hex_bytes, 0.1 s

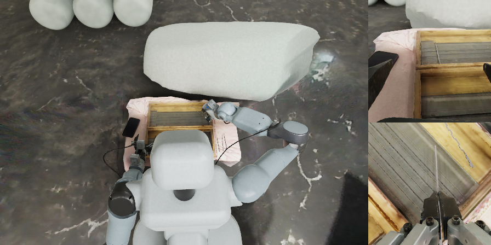R 111 1222 748, -31 85 42, 64 -14 76, 3. L -242 1148 580, 11 27 96, 99 -2 -11, 101. Camera 1533, -2 87 50, 100 2 0

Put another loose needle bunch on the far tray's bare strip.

88081584C83780B752FFF800800800800800800000
